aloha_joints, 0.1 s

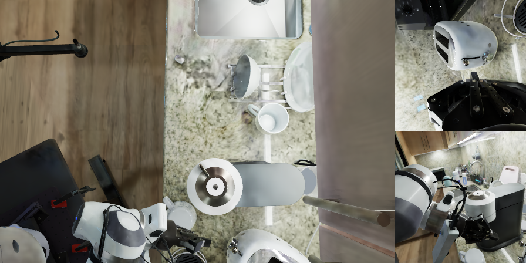R joints 66 14 -81 -146 -135 154 81, 501 -207 217, 59 -61 -53, -30 44 -84, 0. Camera 566 -32 1132, 6 10 -99, 88 -48 1
[1.151, 0.248, -1.417, -2.542, -2.352, 2.689, 1.406, 0.00]

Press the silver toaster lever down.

[1.132, 0.253, -1.401, -2.536, -2.355, 2.690, 1.415, 0.01]
